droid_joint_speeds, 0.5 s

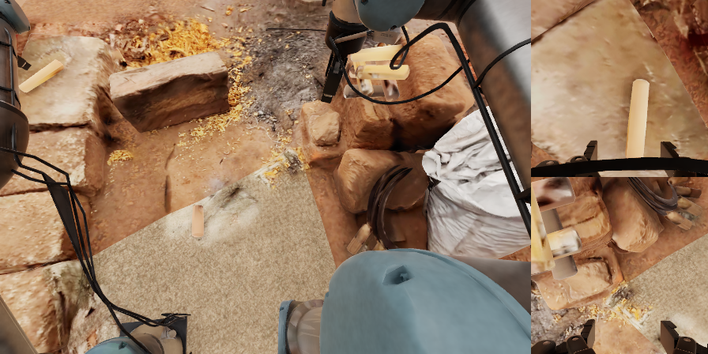R joints 80 -87 86 -89 -92 -78, 522 -214 415, -2 -3 -100, -93 38 0, 70. L joints 111 -36 37 -113 -97 56, 831 669 278, 38 2 -92, 55 80 24, 67. Camera 83 2 841, 45 -9 -89, -10 -99 5

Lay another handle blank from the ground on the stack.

[0.46, -0.01, 0.42, -0.40, 0.04, 1.30, 0.19, 0.00, 0.02, -0.02, 0.00, 0.01, 0.00, 0.23]
